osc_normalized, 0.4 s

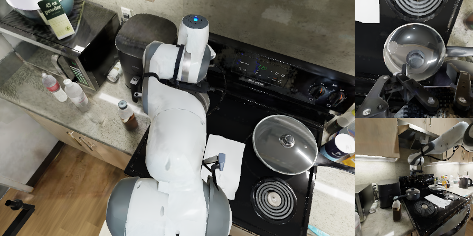R 667 105 221, 4 5 -100, -7 100 5, 75. Camera 151 3 979, 45 12 -89, 25 -97 0

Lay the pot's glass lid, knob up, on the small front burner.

[0.042, -0.023, -0.097, -0.026, 0.006, -0.030, -0.71]
